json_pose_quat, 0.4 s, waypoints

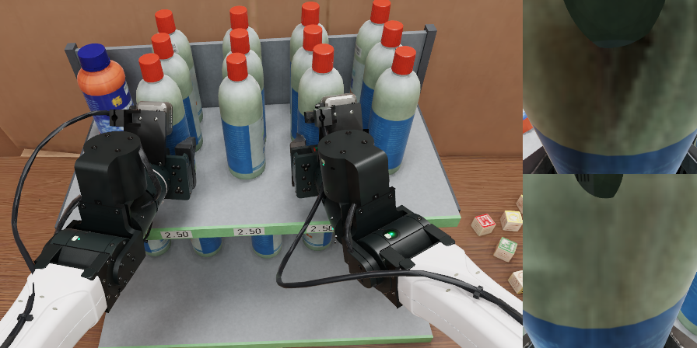R 465 -37 346, 96 17 -21, 18 -98 1, 57. L 457 180 345, 96 -8 -25, -8 -100 -1, 58. Camera -9 8 793, 67 6 -74, 4 -100 -5
{"right": {"position": [0.465, -0.037, 0.346], "rotation": [0.054, -0.775, -0.072, -0.625], "gripper": 0.057}, "left": {"position": [0.457, 0.180, 0.345], "rotation": [0.024, 0.791, -0.035, 0.610], "gripper": 0.058}}

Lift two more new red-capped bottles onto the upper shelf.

{"right": {"position": [0.474, -0.034, 0.332], "rotation": [0.053, -0.769, -0.070, -0.633], "gripper": 0.023}, "left": {"position": [0.464, 0.176, 0.332], "rotation": [0.025, 0.785, -0.034, 0.618], "gripper": 0.023}}
